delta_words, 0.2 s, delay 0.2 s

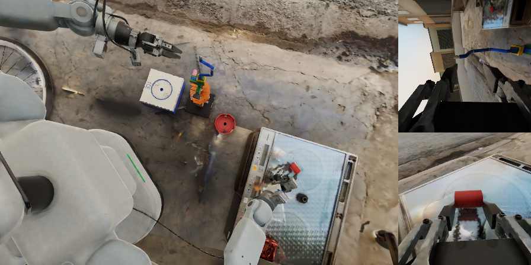R 431 1029 -65, 69 51 52, 60 1 -80, 48. L -70 666 323, 94 21 -27, -19 98 10, 47. Camera 1253, 0 99 11, 100 0 0

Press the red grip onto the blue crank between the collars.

R left 82 up 38 away 44 tipnear 9 ccw 22 tipright 6 close 43 L right 50 down 72 near 74 tipaway 13 cw 6 tipleft 10 open 6
